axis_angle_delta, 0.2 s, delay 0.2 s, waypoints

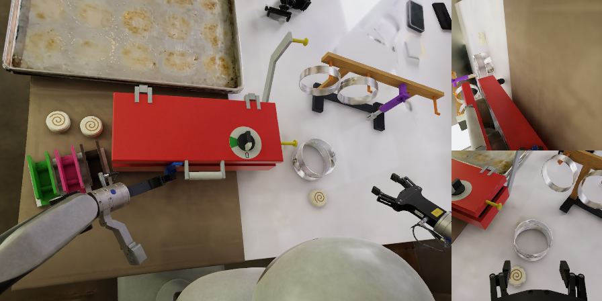R 250 -428 244, 74 31 -60, 39 -92 1, 69. L 332 96 68, 35 -83 -44, 2 48 -88, 17. Camera 153 203 864, 29 -31 -91, -11 -95 29

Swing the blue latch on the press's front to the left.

left position: 0.1 1.3 0.8; rotation: 0.98 0.10 -0.17 15.4; gripper: 1.0
